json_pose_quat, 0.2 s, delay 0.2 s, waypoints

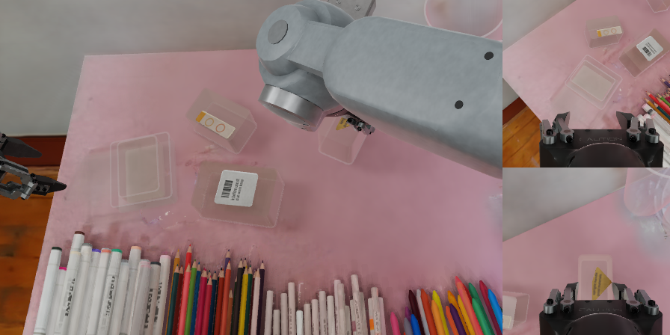R 545 -108 85, 27 0 -96, -39 -92 -11, 50. L 444 271 144, 22 -31 -93, -68 -73 8, 70. Camera 145 -205 871, 37 25 -89, 10 -97 -23
{"right": {"position": [0.545, -0.108, 0.085], "rotation": [0.027, -0.970, 0.203, -0.132], "gripper": 0.050}, "left": {"position": [0.444, 0.271, 0.144], "rotation": [0.105, 0.915, -0.354, 0.160], "gripper": 0.070}}

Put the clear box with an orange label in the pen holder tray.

{"right": {"position": [0.535, -0.095, 0.105], "rotation": [0.172, -0.959, 0.187, -0.126], "gripper": 0.040}, "left": {"position": [0.451, 0.240, 0.153], "rotation": [0.236, 0.917, -0.280, 0.157], "gripper": 0.069}}
